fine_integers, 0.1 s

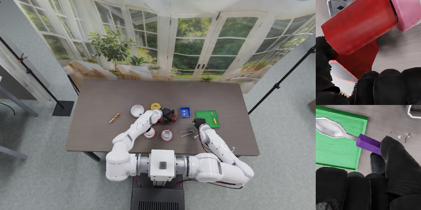R 421 -296 60, 11 49 -87, -95 30 5, 6, tips 19 -132 190, 17 -153 185, -3 -123 118, 10 -123 107, 24 -121 99. L 496 -89 39, -32 -64 -70, 95 -19 -25, 51, tips -35 107 201, -30 172 200, -28 122 116, -12 121 111, 6 120 103. Camera -155 36 1408, 49 -1 -87, 2 -100 2
42061,-29606,6041,-15872,21991,4805,640,1854,-13184,18980,1733,-15336,18508,-256,-12300,11849,998,-12337,10745,2356,-12051,9924,49606,-8898,3877,19645,17871,-10442,5103,-3466,10723,20078,-2957,17220,19971,-2752,12239,11644,-1187,12063,11131,613,11958,10340

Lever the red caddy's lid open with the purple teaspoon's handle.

43878,-26456,7100,-16180,21752,4783,0,1842,-13207,18969,1733,-15342,18512,-256,-12300,11848,998,-12338,10745,2356,-12052,9924,49606,-8902,3886,19653,17874,-10436,631,-3478,10716,20079,-2965,17232,19973,-2752,12239,11644,-1187,12064,11131,615,11956,10344
